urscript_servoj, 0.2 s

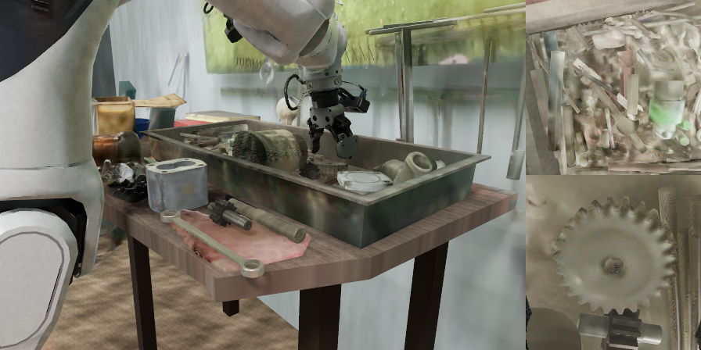R joints -18 -89 26 -43 -41 41 81, 549 -69 47, 15 -8 -99, -4 -100 8, 100. L joints 16 -44 -41 -97 27 30 -81, 560 232 300, 56 -10 -82, -15 -99 2, 120. Camera -135 -668 265, 60 75 -28, 78 -63 0
servoj([-0.3227, -1.5563, 0.4536, -0.7450, -0.7159, 0.7100, 1.4184]) # right
rq_move(42) # right
servoj([0.2821, -0.7755, -0.7172, -1.6850, 0.4720, 0.5253, -1.4138]) # left
rq_move(0) # left

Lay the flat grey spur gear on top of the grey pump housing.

servoj([-0.3164, -1.6131, 0.4699, -0.6082, -0.6953, 0.6649, 1.3937]) # right
rq_move(43) # right
